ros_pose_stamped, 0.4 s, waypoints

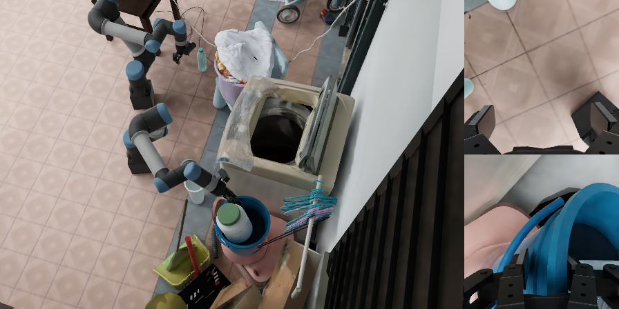R 578 -826 695, 71 -31 -63, 21 -76 61, 26. L 319 246 445, -3 -1 -100, -69 -73 3, 85. Camera 498 -1606 2698, 3 46 -89, 100 -7 0
right_pose: {position: {x: 0.5784, y: -0.8259, z: 0.6952}, orientation: {x: 0.875, y: 0.224, z: 0.340, w: 0.262}}
right_gripper: {position: 0.0261}
left_pose: {position: {x: 0.3187, y: 0.2461, z: 0.4454}, orientation: {x: 0.929, y: -0.369, z: -0.014, w: 0.009}}
left_gripper: {position: 0.0850}

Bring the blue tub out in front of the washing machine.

right_pose: {position: {x: 0.5774, y: -0.8246, z: 0.7040}, orientation: {x: 0.871, y: 0.227, z: 0.344, w: 0.266}}
right_gripper: {position: 0.0002}
left_pose: {position: {x: 0.3186, y: 0.2461, z: 0.4453}, orientation: {x: 0.929, y: -0.369, z: -0.014, w: 0.009}}
